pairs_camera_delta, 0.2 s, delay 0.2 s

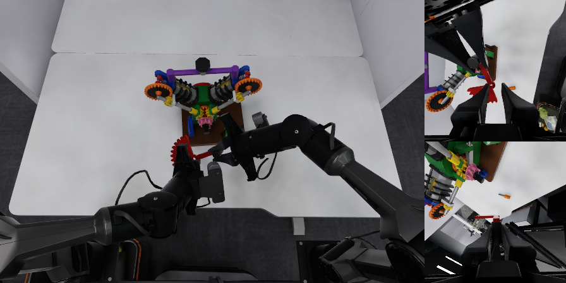R 10 28 676, -72 21 67, 42 89 17, 18. L -38 66 682, 22 -27 94, 11 96 25, 24. Camera 849, 2 -39 -92

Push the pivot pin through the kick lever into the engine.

R: rotation rx=+0.1 ry=+0.0 rz=+0.1 grip=-18 | L: position x=-9 y=+36 z=+28 rotation rx=+0.7 ry=-10.8 rz=+17.0 grip=+15
